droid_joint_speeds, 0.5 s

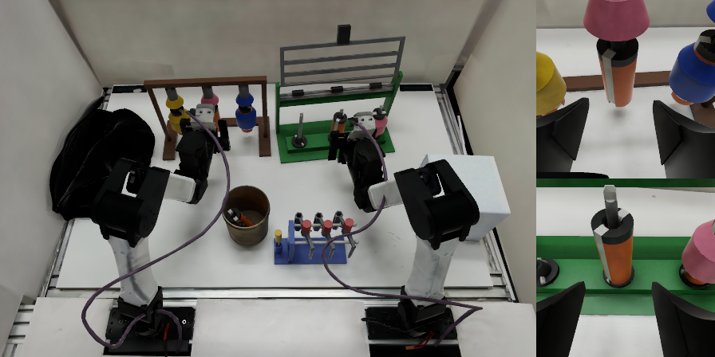R joints 17 110 43 58 10 2, 481 -185 95, 98 12 -16, 13 -99 -1, 68. L joints -17 112 49 57 -13 -2, 506 188 116, 99 -7 -10, -7 -100 1, 69. Camera -178 14 954, 52 1 -85, 0 -100 -2

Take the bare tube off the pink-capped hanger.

[0.00, 0.00, 0.00, 0.00, 0.00, 0.00, 0.19, 0.05, 0.17, 0.24, -0.06, 0.05, 0.02, 0.19]
